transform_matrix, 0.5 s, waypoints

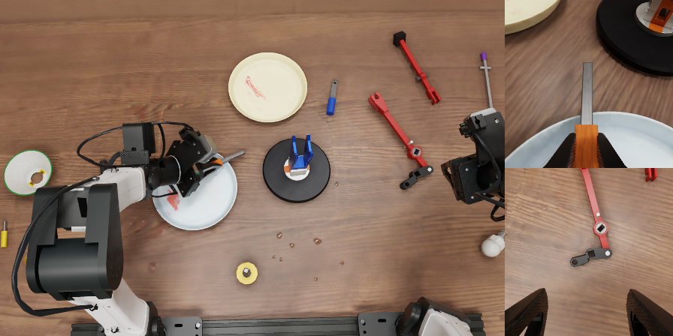R 271 -313 212, 48 10 -87, 27 -96 4, 52. L 345 128 41, 31 -75 -59, -89 -45 9, 14. Camera 36 40 917, 32 1 -95, -2 -100 -1
right matrix: 0.837 0.268 0.477 0.271 0.253 -0.963 0.098 -0.313 0.485 0.038 -0.874 0.212; gripper: 0.052
left matrix: 0.332 -0.890 0.314 0.345 -0.493 -0.447 -0.747 0.128 0.804 0.093 -0.587 0.041; gripper: 0.014

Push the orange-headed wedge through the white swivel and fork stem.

right matrix: 0.837 0.269 0.477 0.271 0.253 -0.962 0.100 -0.313 0.486 0.037 -0.873 0.212
left matrix: 0.015 -0.998 0.054 0.332 -0.499 -0.054 -0.865 0.047 0.867 -0.014 -0.499 0.042; gripper: 0.000
